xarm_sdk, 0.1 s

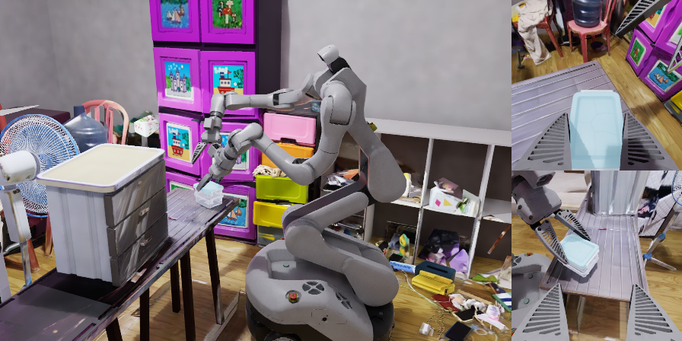R 532 -262 138, 18 64 -74, 97 -26 1, 119. L 511 -110 85, 44 -46 -77, -72 -69 0, 96. Base. Camera 327 1826 862, -2 -94 -34, -100 2 0
right.set_servo_cartesian([532.2, -262.1, 138.2, 179.6, -42.0, 75.1])
right.set_gripper_position(844)
left.set_servo_cartesian([511.1, -109.6, 84.6, -179.9, -40.0, -46.4])
left.set_gripper_position(679)
base.move(0.0, 0.0, 0.0)

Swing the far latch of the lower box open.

right.set_servo_cartesian([532.0, -262.2, 138.0, 179.8, -41.9, 74.9])
left.set_servo_cartesian([509.1, -111.5, 93.3, -180.4, -39.9, -46.3])
left.set_gripper_position(622)
